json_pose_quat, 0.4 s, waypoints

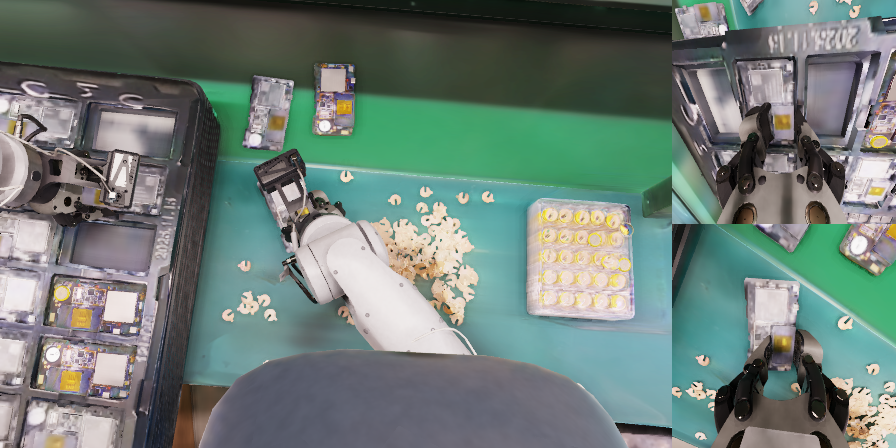R 419 88 18, 44 27 -85, 53 -85 0, 29. L 386 355 150, 10 -37 -93, -99 5 -13, 29. Camera 187 22 1028, 21 2 -98, 8 -100 0
{"right": {"position": [0.419, 0.088, 0.018], "rotation": [0.072, -0.926, -0.264, -0.260], "gripper": 0.029}, "left": {"position": [0.386, 0.355, 0.150], "rotation": [0.089, 0.667, -0.720, 0.172], "gripper": 0.029}}

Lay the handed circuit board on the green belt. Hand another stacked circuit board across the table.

{"right": {"position": [0.419, 0.087, 0.042], "gripper": 0.000}, "left": {"position": [0.385, 0.356, 0.174], "gripper": 0.000}}
